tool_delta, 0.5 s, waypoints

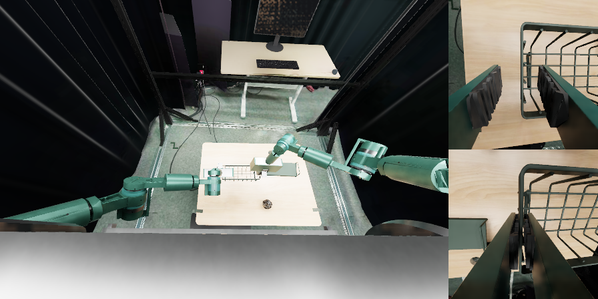R 229 874 324, -9 100 -1, -100 -9 0, 6. L 4 864 317, 11 93 34, 99 -11 -1, 36. Base. Camera 1055, 2 88 48, 100 -2 0

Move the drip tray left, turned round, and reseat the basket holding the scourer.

R500500500500500500494 L499498509501500500499 B500500500
